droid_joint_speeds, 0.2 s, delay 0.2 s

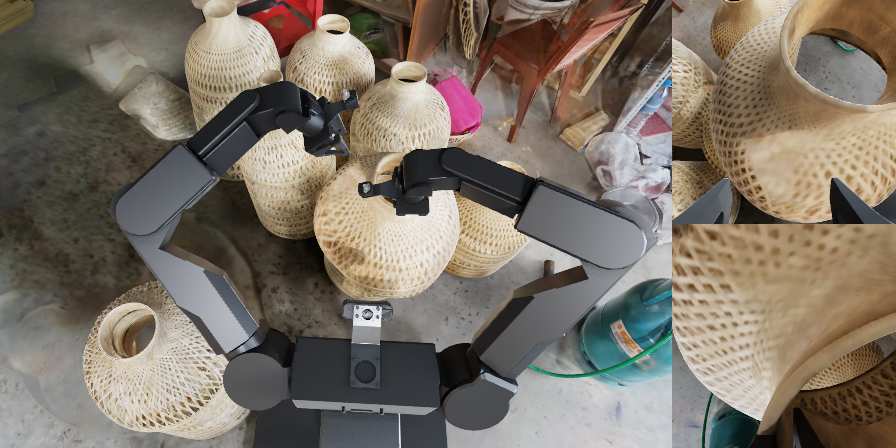R joints -145 26 117 -100 -121 31 78, 348 -71 934, 21 1 -98, 97 8 21, 7. L joints -46 -147 74 78 128 -35 -65, 439 72 1027, 21 -61 -76, -97 -20 -11, 49. Camera -149 46 1683, 51 3 -86, 7 -100 0

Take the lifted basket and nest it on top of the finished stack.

[-0.02, -0.05, 0.03, 0.02, -0.03, 0.03, -0.05, 1.00, -0.13, -0.04, 0.24, -0.03, -0.09, 0.07, -0.13, 0.50]
